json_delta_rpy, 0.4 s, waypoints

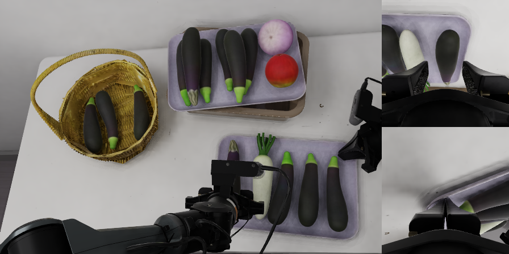R 322 -185 18, -5 61 -79, -90 31 30, 0. L 213 64 76, 44 -5 -90, 9 100 -1, 51. Camera 0 3 863, 42 16 -89, 3 -99 -17

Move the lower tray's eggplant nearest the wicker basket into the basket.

{"right": {"position": {"x": -0.2, "y": -0.1, "z": 0.0}, "rotation": {"roll": 0.0, "pitch": 0.0, "yaw": 0.1}}, "left": {"position": {"x": -2.5, "y": 0.1, "z": -3.4}, "rotation": {"roll": 0.9, "pitch": 0.2, "yaw": -0.3}, "grip": 0.52}}
